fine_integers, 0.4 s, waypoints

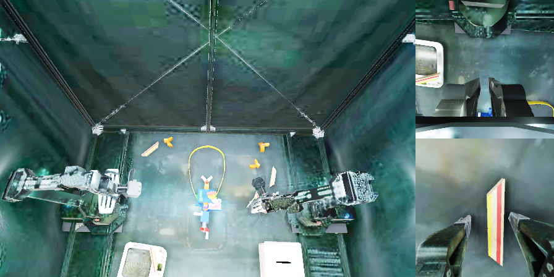R 40 -244 15, 24 10 -96, 38 -93 0, 43. L 2 336 276, 1 -8 -100, 100 1 1, 10. Camera -226 20 1231, 44 -2 -90, 1 -100 2
4036,-24416,1544,-30034,-5879,-4001,4303,219,33585,27636,21633,21884,-807,985

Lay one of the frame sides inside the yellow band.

4224,-25197,1281,-30168,-5672,-3945,4422,223,33594,27616,21619,21919,-813,980
